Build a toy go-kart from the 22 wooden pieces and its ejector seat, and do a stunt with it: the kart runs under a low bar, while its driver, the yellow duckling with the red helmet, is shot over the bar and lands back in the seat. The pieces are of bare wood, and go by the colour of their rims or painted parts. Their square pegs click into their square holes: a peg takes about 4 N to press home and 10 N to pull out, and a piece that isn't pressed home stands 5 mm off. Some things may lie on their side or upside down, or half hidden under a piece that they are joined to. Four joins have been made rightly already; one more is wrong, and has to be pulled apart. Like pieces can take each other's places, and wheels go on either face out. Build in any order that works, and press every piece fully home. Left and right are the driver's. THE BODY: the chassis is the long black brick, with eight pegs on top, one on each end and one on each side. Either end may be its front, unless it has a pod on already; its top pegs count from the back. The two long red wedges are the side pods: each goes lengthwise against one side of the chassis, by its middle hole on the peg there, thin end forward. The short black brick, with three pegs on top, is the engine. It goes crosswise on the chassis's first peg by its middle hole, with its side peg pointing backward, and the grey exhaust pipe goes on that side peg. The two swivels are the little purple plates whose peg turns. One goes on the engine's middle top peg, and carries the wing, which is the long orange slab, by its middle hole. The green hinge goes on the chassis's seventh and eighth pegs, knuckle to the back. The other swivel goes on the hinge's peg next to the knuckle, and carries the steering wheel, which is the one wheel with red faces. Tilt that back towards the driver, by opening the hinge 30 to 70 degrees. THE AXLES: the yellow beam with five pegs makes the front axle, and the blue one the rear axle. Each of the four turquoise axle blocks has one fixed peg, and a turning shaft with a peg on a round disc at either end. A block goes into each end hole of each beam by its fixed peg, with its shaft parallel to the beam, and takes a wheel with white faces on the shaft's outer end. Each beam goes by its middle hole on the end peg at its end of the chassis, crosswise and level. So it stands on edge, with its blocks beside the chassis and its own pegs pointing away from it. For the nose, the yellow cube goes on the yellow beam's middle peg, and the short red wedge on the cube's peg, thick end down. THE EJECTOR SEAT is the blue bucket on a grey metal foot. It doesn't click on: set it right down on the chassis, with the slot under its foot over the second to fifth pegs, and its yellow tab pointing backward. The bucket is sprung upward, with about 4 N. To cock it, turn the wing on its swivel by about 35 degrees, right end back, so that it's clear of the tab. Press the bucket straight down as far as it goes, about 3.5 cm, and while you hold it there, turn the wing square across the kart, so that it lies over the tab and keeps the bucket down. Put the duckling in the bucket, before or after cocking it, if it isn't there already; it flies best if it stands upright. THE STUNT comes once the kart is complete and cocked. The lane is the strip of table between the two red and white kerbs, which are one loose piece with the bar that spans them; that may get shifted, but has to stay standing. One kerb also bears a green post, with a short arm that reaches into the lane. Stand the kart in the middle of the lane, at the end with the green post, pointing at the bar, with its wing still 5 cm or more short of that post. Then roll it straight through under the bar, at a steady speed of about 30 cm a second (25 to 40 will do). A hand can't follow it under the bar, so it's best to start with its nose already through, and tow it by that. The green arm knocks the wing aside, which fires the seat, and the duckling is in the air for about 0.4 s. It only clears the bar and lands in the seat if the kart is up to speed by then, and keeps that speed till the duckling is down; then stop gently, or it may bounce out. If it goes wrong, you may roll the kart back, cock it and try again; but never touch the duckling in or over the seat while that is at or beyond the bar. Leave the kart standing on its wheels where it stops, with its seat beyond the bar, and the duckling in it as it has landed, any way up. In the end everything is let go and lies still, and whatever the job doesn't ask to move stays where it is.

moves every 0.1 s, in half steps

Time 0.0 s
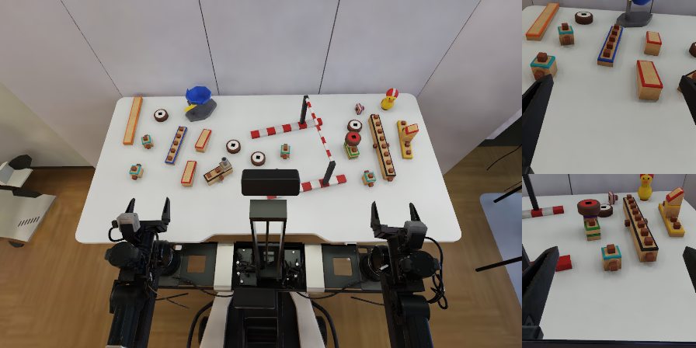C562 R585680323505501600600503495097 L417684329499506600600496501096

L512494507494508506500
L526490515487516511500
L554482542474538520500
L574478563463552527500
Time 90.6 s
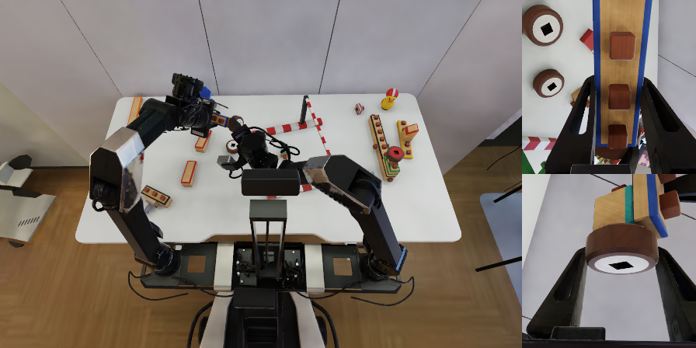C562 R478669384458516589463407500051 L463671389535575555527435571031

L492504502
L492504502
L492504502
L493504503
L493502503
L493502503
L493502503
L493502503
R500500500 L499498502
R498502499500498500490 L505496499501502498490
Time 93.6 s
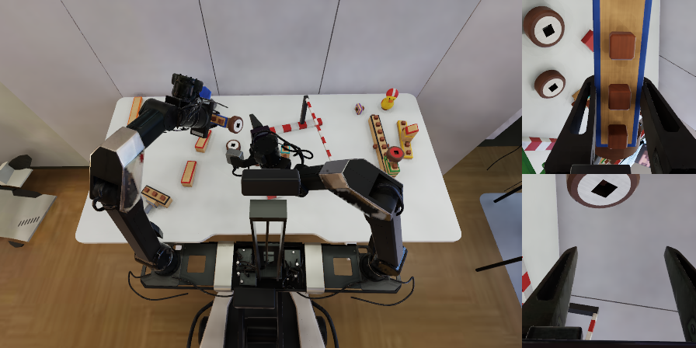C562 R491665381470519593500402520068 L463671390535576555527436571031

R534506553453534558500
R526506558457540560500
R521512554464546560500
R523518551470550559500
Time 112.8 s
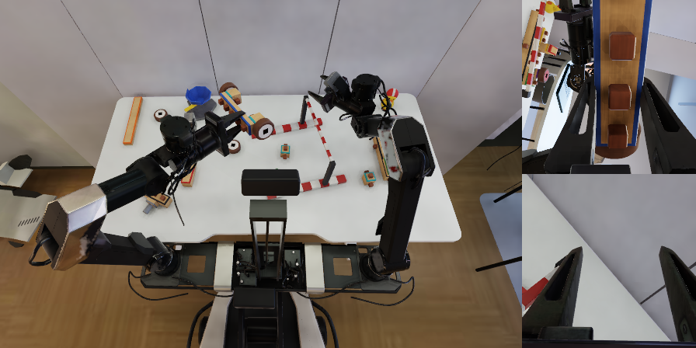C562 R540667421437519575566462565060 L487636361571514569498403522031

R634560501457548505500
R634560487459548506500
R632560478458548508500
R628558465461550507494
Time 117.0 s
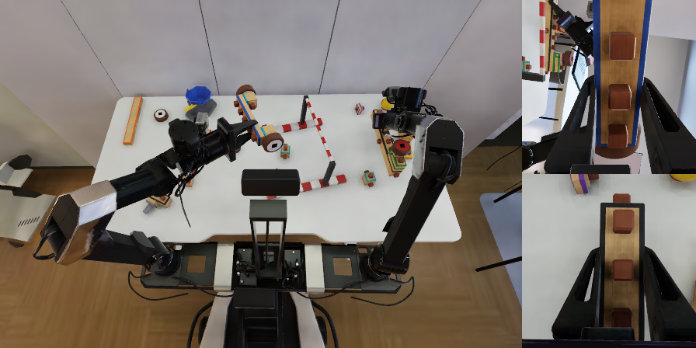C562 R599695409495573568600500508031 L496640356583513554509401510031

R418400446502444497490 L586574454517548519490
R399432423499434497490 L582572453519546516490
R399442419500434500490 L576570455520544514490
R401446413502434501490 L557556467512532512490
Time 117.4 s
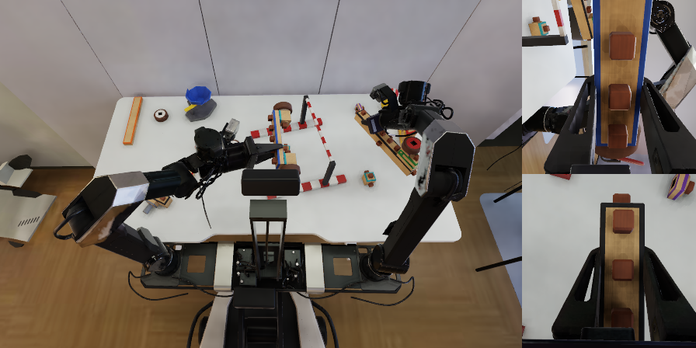C562 R580682395466574558586499552031 L511652347594516529519402492031

R402444411505436503490 L538542479507522509490
R404444410509438505490 L520520491502510504490
R404442410509438508490 L509508496
R407444407511438509490 L505504496
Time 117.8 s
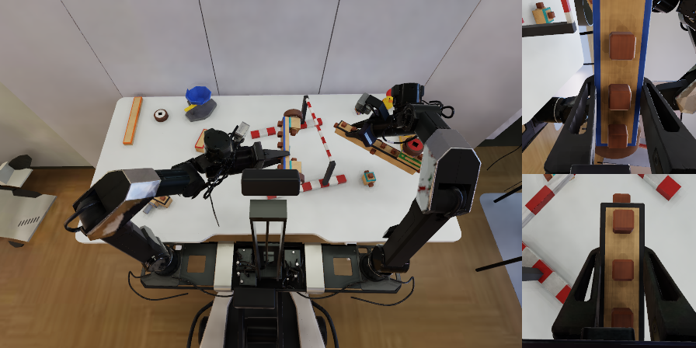C562 R560672377440570540554499584031 L514655345596518523521403488031

R409442406513440513490 L504504498
R411442403514442515490 L504504498
R412442401516442516490 L504504498
R411448414514452515490 L502502497
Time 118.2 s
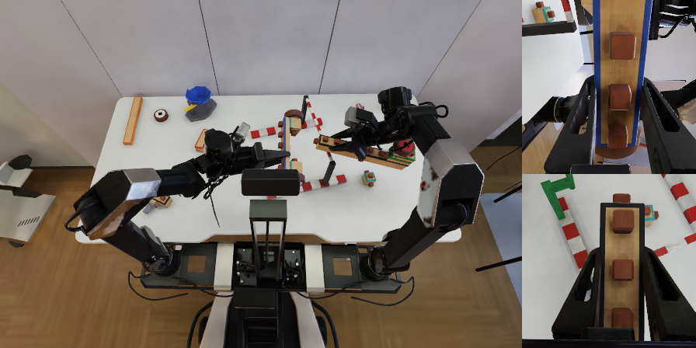C562 R543662359422560518517494598031 L514655345596518523521403488031

R411450426512460514490
R428466457510478511490
R446478484506492506490
R474492496
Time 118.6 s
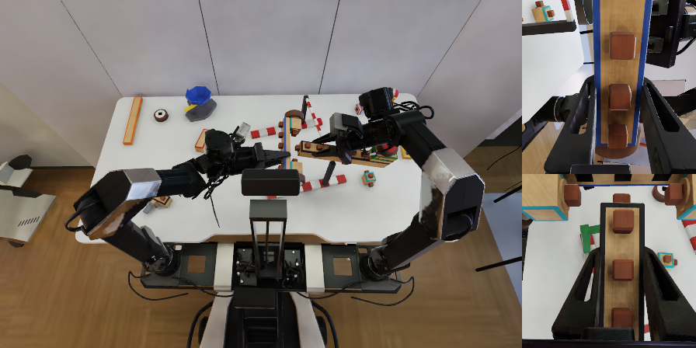C562 R530656352416554509505490599031 L514656345596518523521403488031

R490498497
hold
hold
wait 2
R498496503504500498490
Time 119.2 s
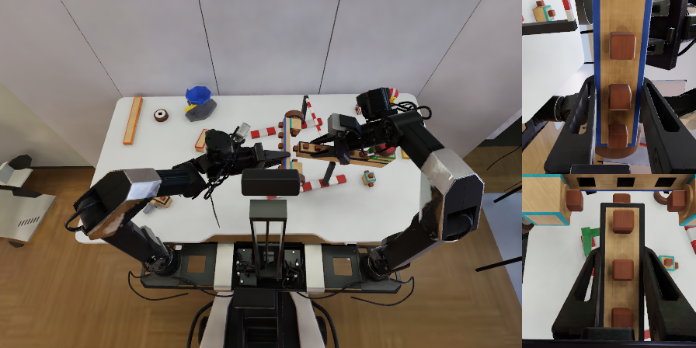C562 R529657351417554509504489599031 L514656345596518523521403488031

R493496508505500496490
R491494507
R491498504
R491498504
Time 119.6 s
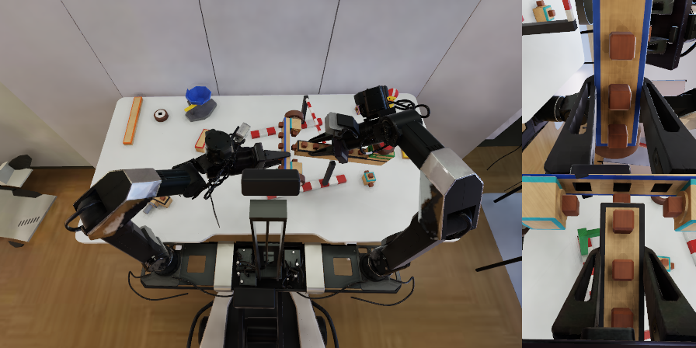C562 R528656352417555510504488599031 L514656345596518523521403488031

R495498501
hold
hold
hold
R495498504
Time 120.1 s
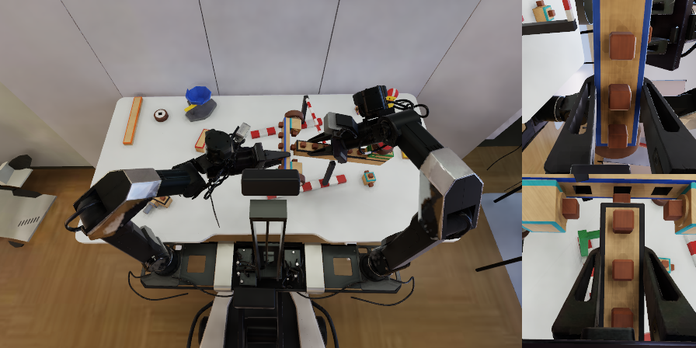C562 R528656352417555510504488599031 L514656345596518523521403488031

R490498506
R489498503
R490498501
R493498500
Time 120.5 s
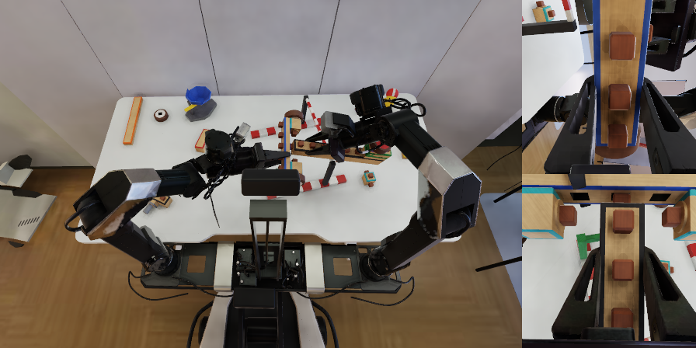C562 R526656353417556510504488599031 L514656345596518523521403488031

R492498502
R493498500
hold
hold
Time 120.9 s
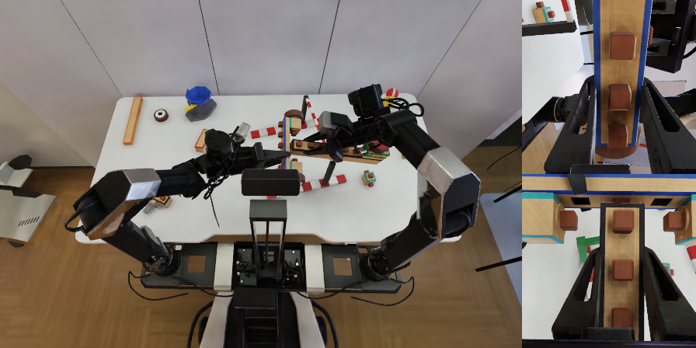C562 R525656353417555510504488599031 L514655345596518523521403488031

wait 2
R496496500500498500490 L503506495500504500490
R490492497502496501490 L506508490499506502490
R488490497503496502490 L509512489498506503490
R483486497504494505490 L509514485496508502490
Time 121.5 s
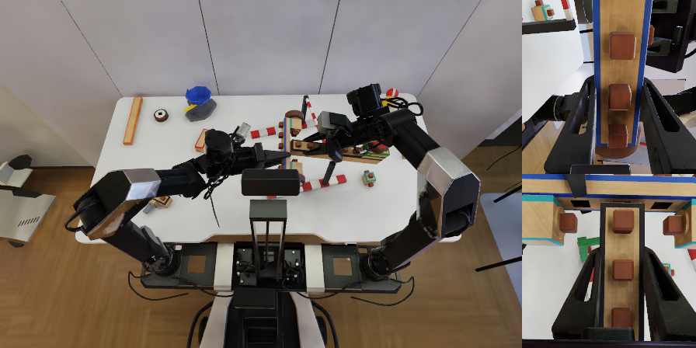C562 R524655352418556510503488599031 L514655344596518522521403488031

R483486497503490507490 L510514483496508502490
R484484500502488508490 L510514483496508502490
R485486498504496509490 L508516486498506503490
R483486497508506510490 L510514487498506503490
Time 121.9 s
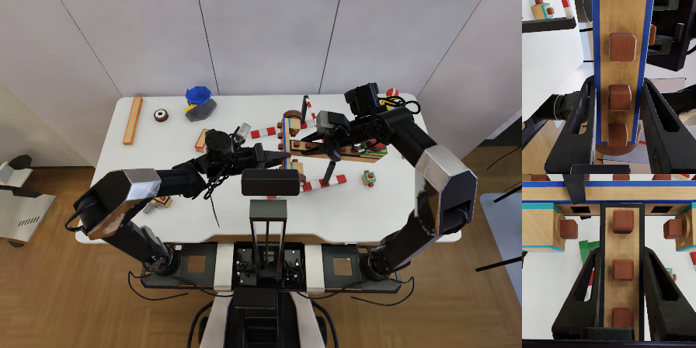C562 R523655352417555509503488599031 L514656344596518522521403488031

R484482495510504503490 L511512486496506502490
R482480494508496498490 L512512484496508502490
R482482499504488500490 L511512486496506502490
R484482500500484507490 L511514486496506502490
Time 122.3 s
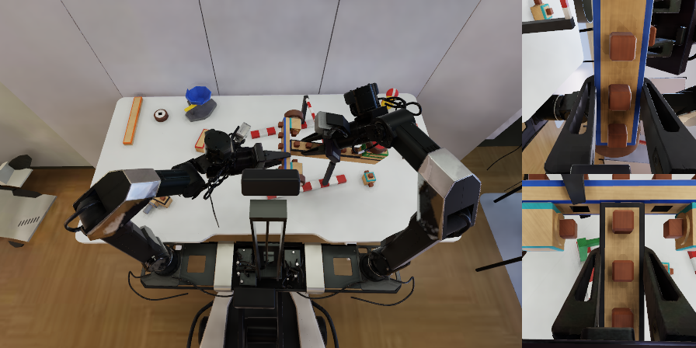C562 R523655352419558510503487599031 L514655344596518522521403487031

R484486500501490510490 L511514486496506502490
R487486499503496511490 L510514487496506502490
R492488498504498509490 L508508491499504502490
R496492500503498507490 L506506494
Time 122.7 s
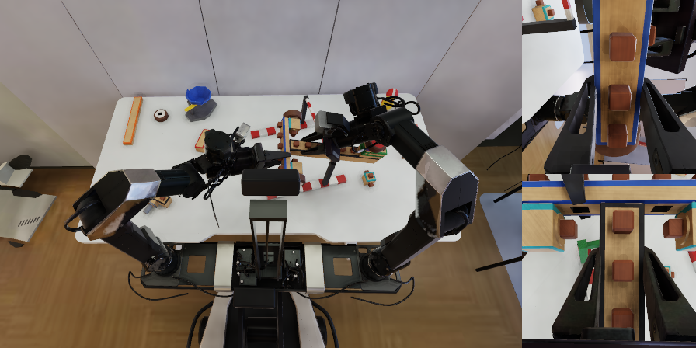C562 R523655352418557509503488599031 L514656344596518522521403488031

R501494503502500504490 L503502499500502500490
R501494503502502501490 L502500501
R505498503 L500498504501498498490
R509500505500504500490 L498496508
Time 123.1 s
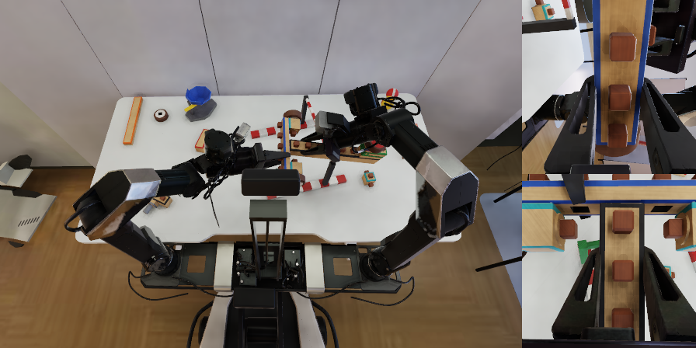C562 R523655352418556510503488599031 L514656344596518522521403488031

R507502504 L498496508
R505500503 L499498506
R505500503 L500498504
R505500503 L499498506
R505500503 L499498506
R505500503 L499498506
R505500503 L498498503
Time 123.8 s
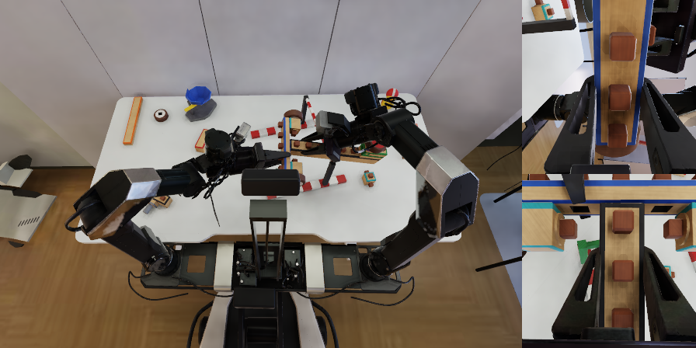C562 R523655352418556510504488599031 L514655345596518522521403488031

R503500502
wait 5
R500500500 L500502500
R498498499502498501490 L502504497
L502504497500500500518
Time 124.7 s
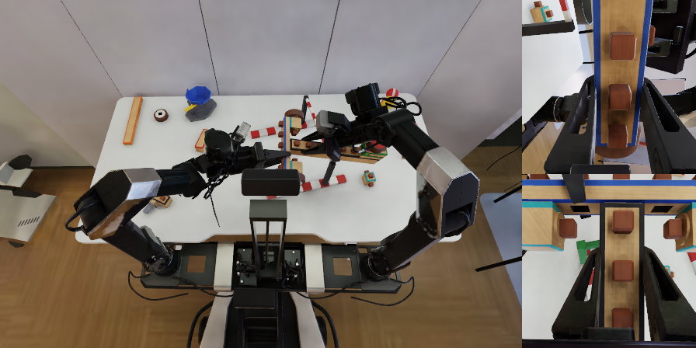C562 R523655353418556510504488599031 L514655345596517522520403488031

L502502497500500500518
L502502497499502502516
R492496493 L503508495
R492496493 L503510495
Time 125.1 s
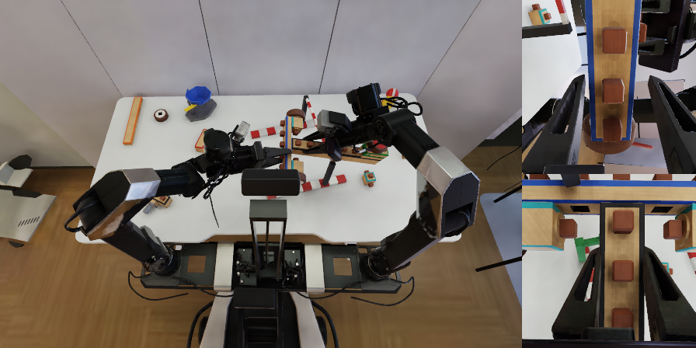C562 R524655353418556511505488599031 L514654345596516523520403487048

R495496497 L503510495
R495498497 L502510497
R497498498 L502508497
L501506498
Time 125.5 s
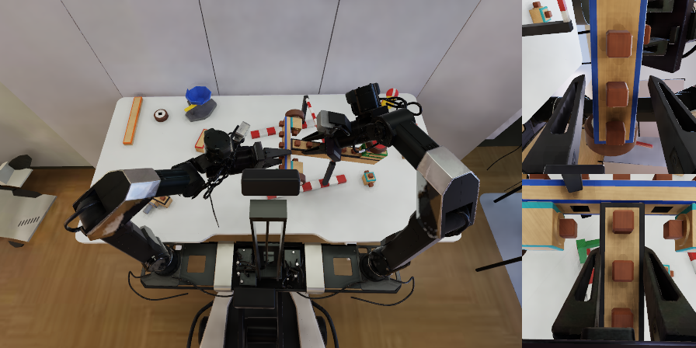C562 R524655353418556510504488599031 L514655345596517523520403487048

L501504498
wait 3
L483498497
L467494492
L428502499505490508500
L398506507512482514500
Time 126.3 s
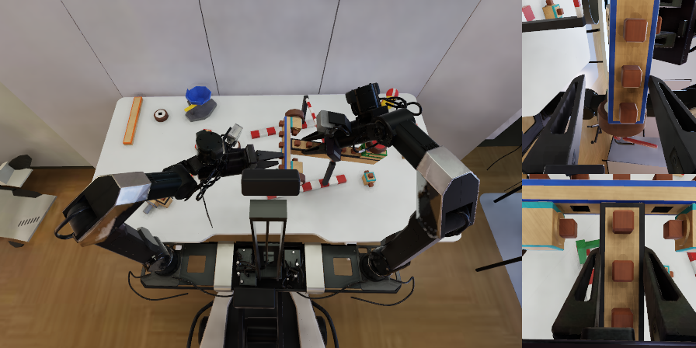C562 R524655353418556510504488599031 L506657344594522525525404487048

L383530524518472532500
L383548540523466544500
L386560543519468551500
L387564542515470553500
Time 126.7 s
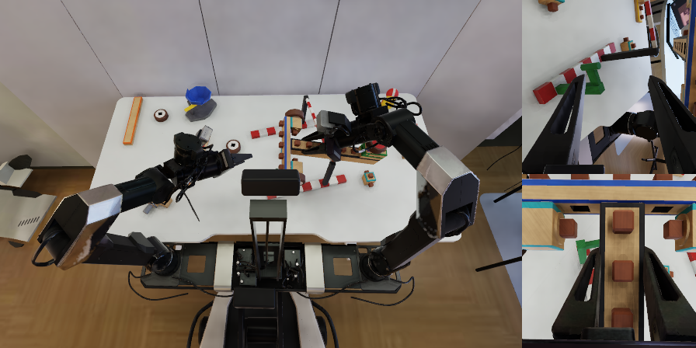C562 R524655353418556510504488599031 L484668352576544547558420482048

L386564539511474556500
L385562536509478559500
L381564531504482560500
L383560528499486560500
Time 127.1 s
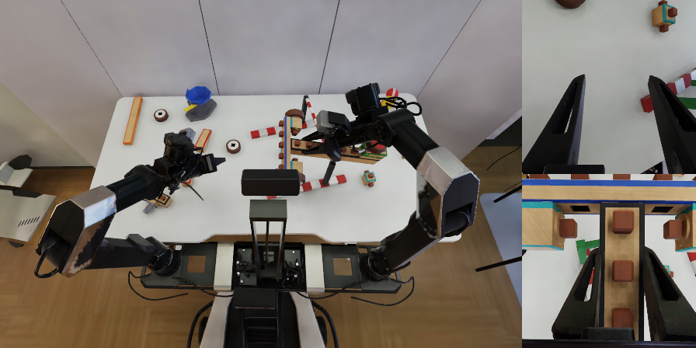C562 R524655353418556510504488599031 L462682358545568558587453487048

L381560524494490561500
L380562522486492562500
L391566519482494557500
L401570518479498550500
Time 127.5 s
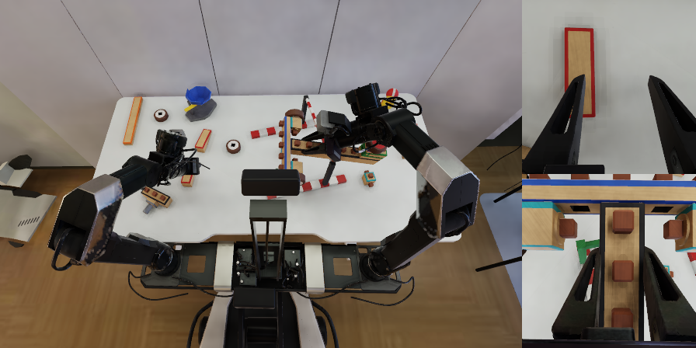C562 R524655353418556510504488599031 L440694362512584554599492491048

L444562516485498528500
L478552513493496508500
L497530505
L497512501
